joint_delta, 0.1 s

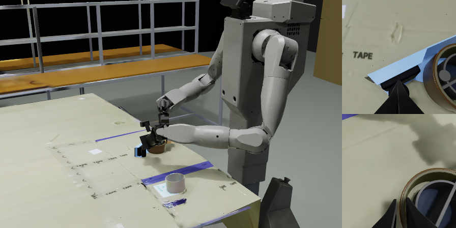R joints -2 -41 29 106 -3 -28 51, 450 -102 50, 16 68 -72, 97 -25 -1, 12. L joints 20 19 -38 -84 -1 27 48, 580 -61 65, 22 -76 -61, -96 -27 0, 0. Camera 1029 1651 879, -31 -89 -34, -94 33 0

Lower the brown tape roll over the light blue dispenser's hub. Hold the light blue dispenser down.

R501497495507500498501499 L502502499494498518502500
